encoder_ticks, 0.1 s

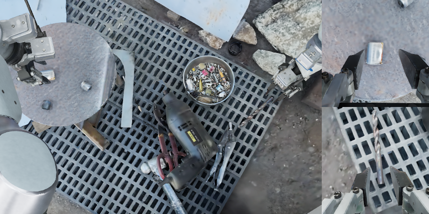R joints -47 48 -4 65 -14 16 -69, 365 -260 47, -7 50 -86, 99 16 1, 29. L joints 140 63 -68 -44 -53 -15 71, 627 270 355, -5 -24 -97, -97 25 -1, 46. Camera 167 228 1373, 24 -14 -96, -50 -87 0
1517,2595,2002,2793,1889,2225,1264,29,3642,2763,1274,1552,1450,1875,2857,46

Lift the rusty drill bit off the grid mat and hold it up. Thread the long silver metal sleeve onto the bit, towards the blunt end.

1536,2594,1973,2780,1890,2235,1271,28,3661,2780,1271,1587,1448,1860,2874,46
